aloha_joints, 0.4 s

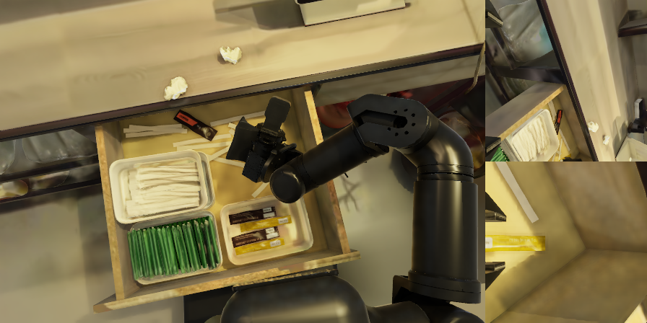R joints 90 -162 -47 -117 -151 -57 -71, 446 -102 -147, 48 -30 -82, -53 -85 0, 41. L joints 52 53 96 -123 34 67 -85, 253 529 180, 69 -43 -59, -50 -86 4, 105. Camera 201 27 772, 19 -4 -98, -20 -98 0
[0.904, 0.920, 1.680, -2.145, 0.592, 1.165, -1.477, 1.00, 1.568, -2.833, -0.812, -2.039, -2.641, -0.994, -1.235, 0.39]

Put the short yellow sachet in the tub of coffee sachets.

[0.904, 0.920, 1.680, -2.145, 0.592, 1.165, -1.477, 1.00, 1.581, -2.837, -0.802, -2.028, -2.637, -0.998, -1.226, 0.40]
